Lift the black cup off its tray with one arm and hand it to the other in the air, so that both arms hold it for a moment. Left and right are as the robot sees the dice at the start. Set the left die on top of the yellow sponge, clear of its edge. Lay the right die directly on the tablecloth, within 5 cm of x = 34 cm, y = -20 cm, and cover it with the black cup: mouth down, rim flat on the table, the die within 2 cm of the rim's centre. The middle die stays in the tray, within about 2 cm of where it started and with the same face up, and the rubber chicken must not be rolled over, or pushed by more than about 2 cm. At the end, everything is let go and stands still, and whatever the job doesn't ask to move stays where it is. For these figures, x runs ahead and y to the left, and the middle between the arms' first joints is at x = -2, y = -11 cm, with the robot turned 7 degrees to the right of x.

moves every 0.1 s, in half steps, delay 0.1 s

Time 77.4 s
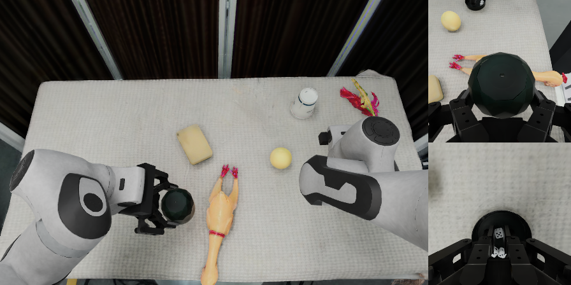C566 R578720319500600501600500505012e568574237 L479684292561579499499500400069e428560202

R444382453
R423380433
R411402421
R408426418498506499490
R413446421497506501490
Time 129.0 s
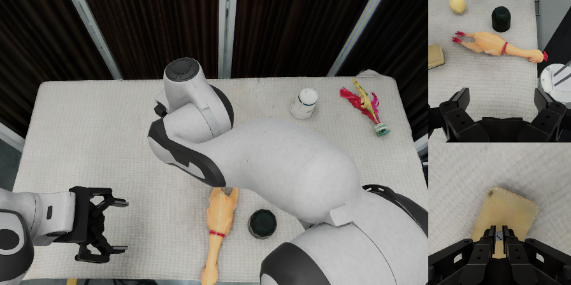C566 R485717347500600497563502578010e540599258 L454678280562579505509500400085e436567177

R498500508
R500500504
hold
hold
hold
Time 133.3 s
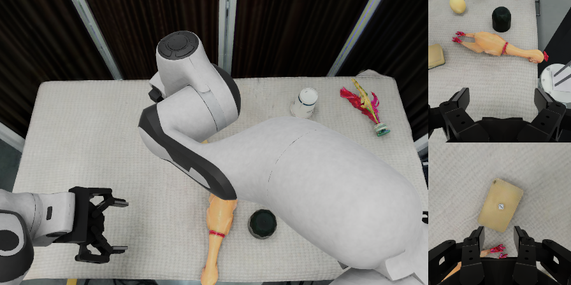C566 R487690343502600501564498577040e544583247 L454678280562579506509500400085e436567176

R504490489
R504494493
R503498495
R500502496
hold
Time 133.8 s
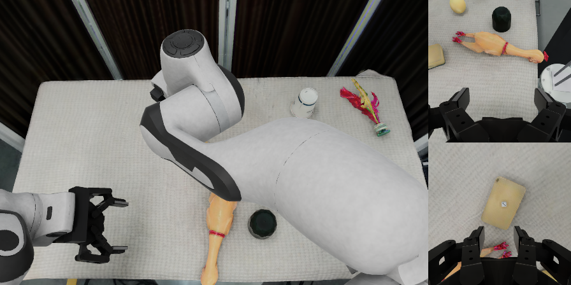C566 R488689342500600500565500576040e545582246 L454678280562579506509500400085e436567176

hold
hold
hold
hold
hold
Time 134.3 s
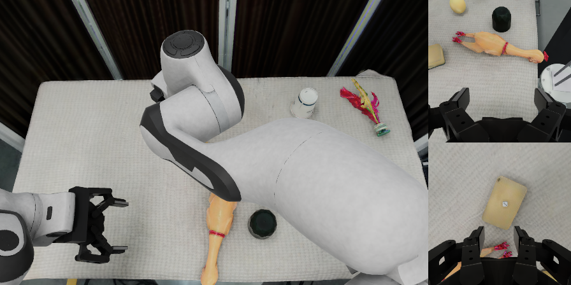C566 R488689341500600499564501577040e545582246 L454678280562579506509500400085e436567176

hold
hold
hold
hold
hold
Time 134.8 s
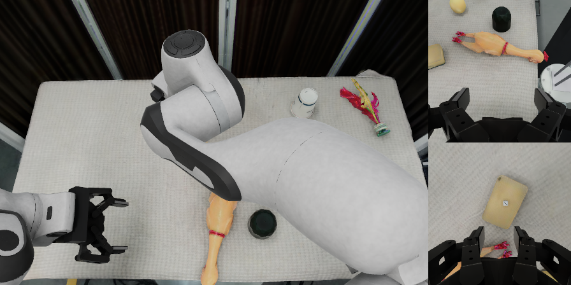C566 R488689341500600499563501578040e545582246 L454678280562579506509500400085e436567176

hold
hold
hold
hold
hold
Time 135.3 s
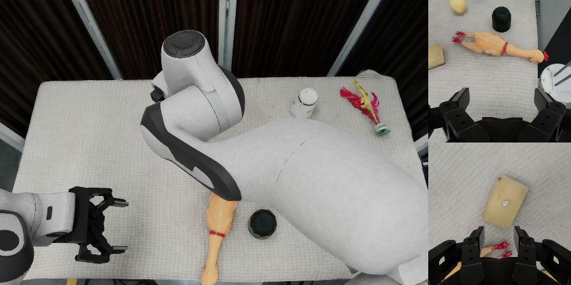C566 R488689341500600499563501578040e545582246 L454678280562579506509500400085e436567176

done
